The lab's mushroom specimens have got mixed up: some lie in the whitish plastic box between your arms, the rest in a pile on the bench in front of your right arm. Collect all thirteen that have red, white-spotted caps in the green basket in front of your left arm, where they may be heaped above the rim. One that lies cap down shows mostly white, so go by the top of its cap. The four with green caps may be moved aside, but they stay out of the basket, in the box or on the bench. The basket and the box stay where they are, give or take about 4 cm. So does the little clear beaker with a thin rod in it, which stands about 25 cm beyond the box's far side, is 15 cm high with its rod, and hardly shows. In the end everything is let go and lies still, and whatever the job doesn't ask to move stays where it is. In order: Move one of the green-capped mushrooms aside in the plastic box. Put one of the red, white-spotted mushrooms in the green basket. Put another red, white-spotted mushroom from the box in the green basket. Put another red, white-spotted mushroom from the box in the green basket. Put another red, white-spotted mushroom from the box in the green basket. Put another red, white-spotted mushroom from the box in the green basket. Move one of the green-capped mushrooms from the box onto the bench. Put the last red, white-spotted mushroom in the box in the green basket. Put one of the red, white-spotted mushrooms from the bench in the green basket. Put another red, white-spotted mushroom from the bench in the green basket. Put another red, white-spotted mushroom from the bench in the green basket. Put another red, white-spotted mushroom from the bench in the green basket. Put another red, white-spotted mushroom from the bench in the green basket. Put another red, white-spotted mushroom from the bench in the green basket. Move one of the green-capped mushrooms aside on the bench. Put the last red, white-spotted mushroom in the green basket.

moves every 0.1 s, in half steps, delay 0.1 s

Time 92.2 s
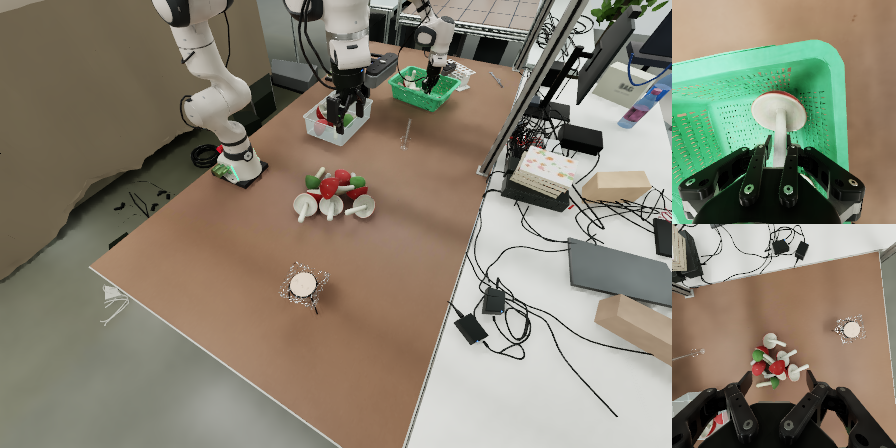C554 R506607411505600499439503421088e404549479 L626703631498600501424499435036e548565683

L506490502498500496506
L506466502
L503434502
L502406504
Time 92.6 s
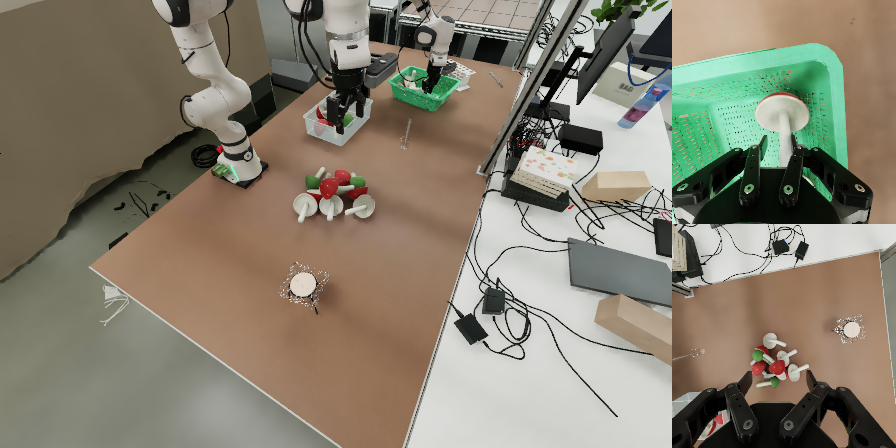C554 R506607411505600499439503421088e404549479 L627700630499600500424499435042e547564685

L495376514
L493354522
L481356545503486502538
L472364566504474505538
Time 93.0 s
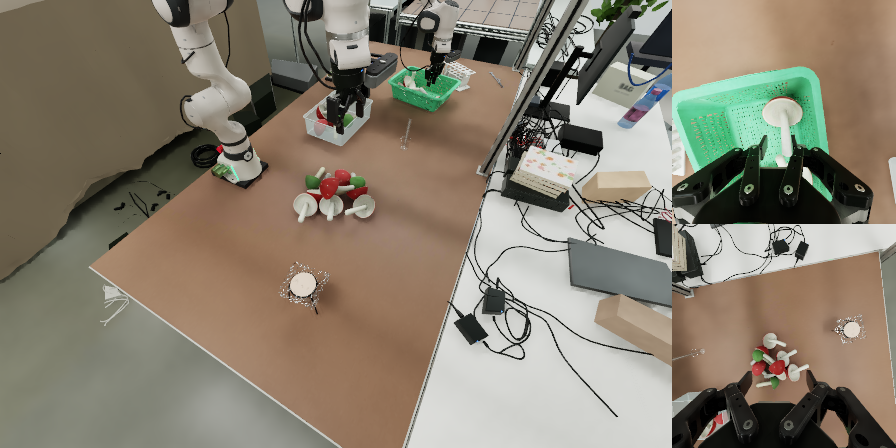C554 R506607411505600499439503421088e404549479 L627682630499600498423498436046e542559693

L463390583504464508535
L455414595504460508525
L454440589504464508516
L455458581504468508507
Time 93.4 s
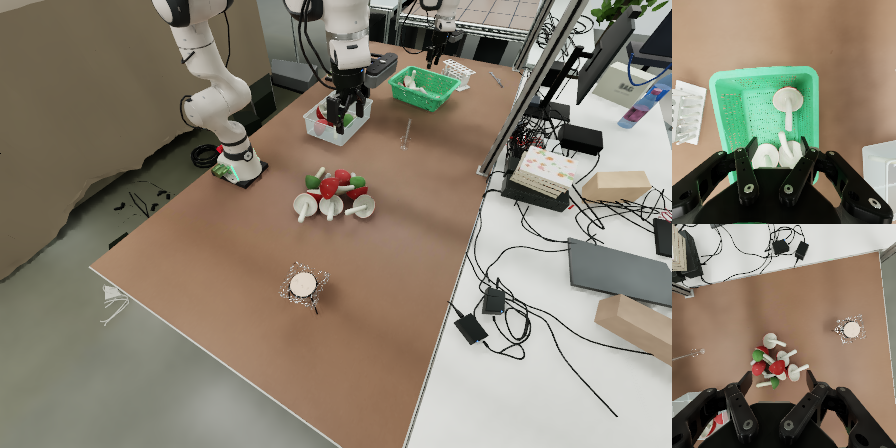C554 R506607411505600499439503421088e404549479 L624666640495600497434494425080e535553704

L465476558504478505500
L474490538506484502500
L483500525507490500500
L488504518507492500500
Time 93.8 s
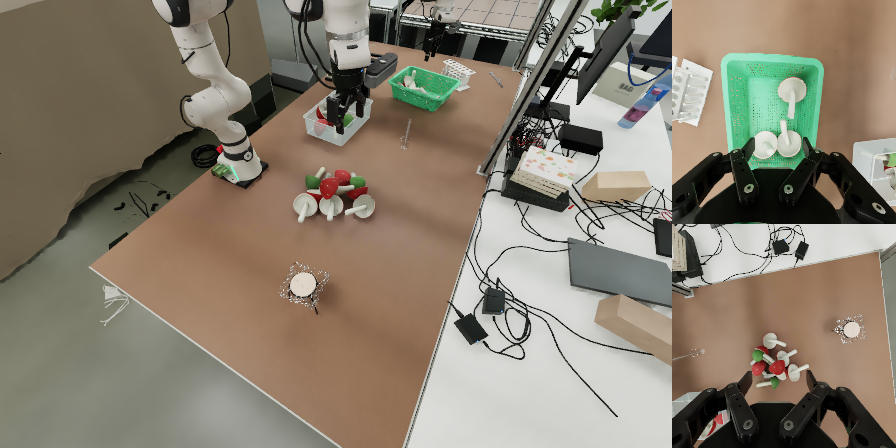C554 R506607411505600499439503421088e404549479 L622662646494600495440492421080e532551710

L489506517507494500500
L490504515507494500500
L490502510504496501500
L493498507
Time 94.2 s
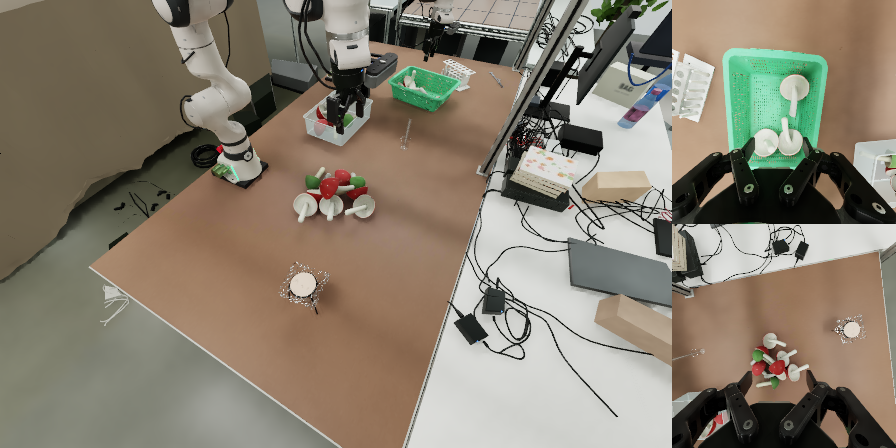C554 R506607411505600499439503421088e404549479 L621663647493600498441494419080e532551711

L497498505
L499498504
hold
hold
